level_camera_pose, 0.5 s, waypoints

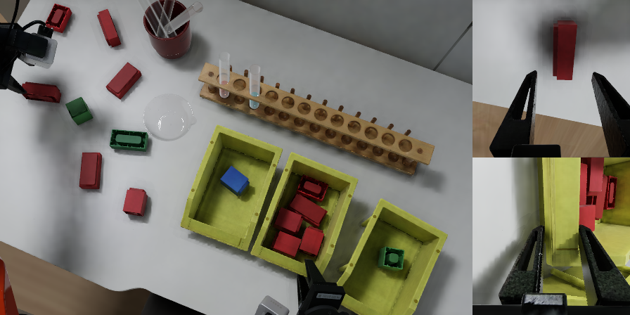R 111 893 66, -14 59 79, 25 -75 61, 27. L -363 858 394, 17 98 -2, -12 0 -99, 46. Camera 937, 0 96 28, 100 0 0
R528723266486559579525425561027 L409714349517598498488500401046

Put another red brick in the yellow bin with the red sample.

R528723266486559579525424561014 L411727348517599498487500401046
